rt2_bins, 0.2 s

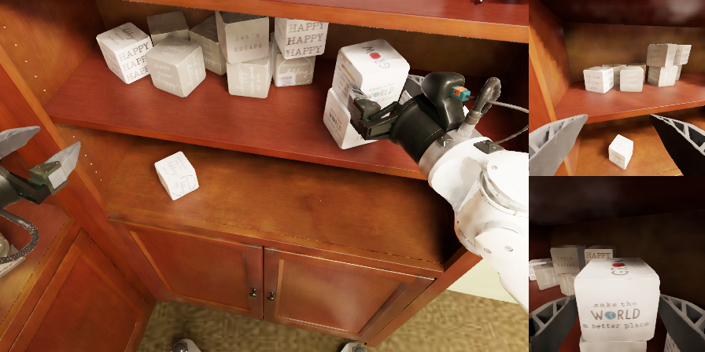R 495 -139 414, 93 35 -10, 35 -94 -1, 83. L 426 340 361, 90 -40 -17, -40 -92 0, 83. Camera 69 20 752, 60 1 -80, 1 -100 0

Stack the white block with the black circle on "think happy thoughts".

0 106 122 128 127 128 134 0 128 128 128 128 128 128 0
